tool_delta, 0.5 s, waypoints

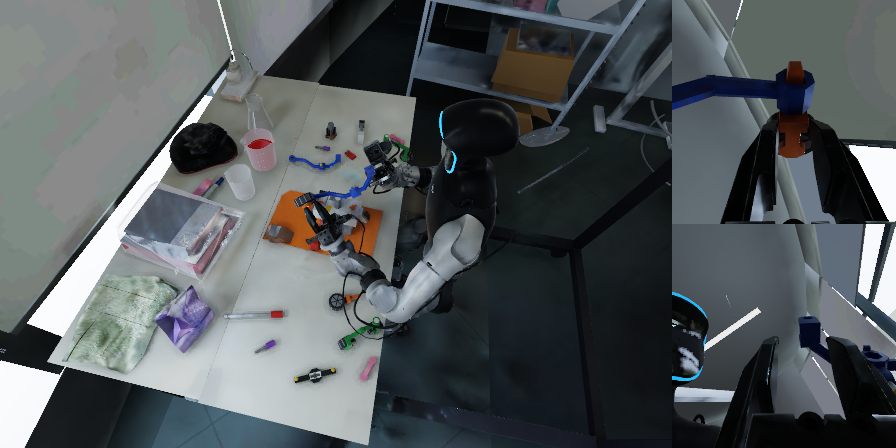R 93 626 553, -34 -81 -47, -86 47 -18, 32. L -60 664 470, -50 -69 52, -86 47 -21, 18. Camera 902, 0 85 53, 100 0 0

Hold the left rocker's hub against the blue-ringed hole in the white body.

R500500500500500500501 L500495501502500499482
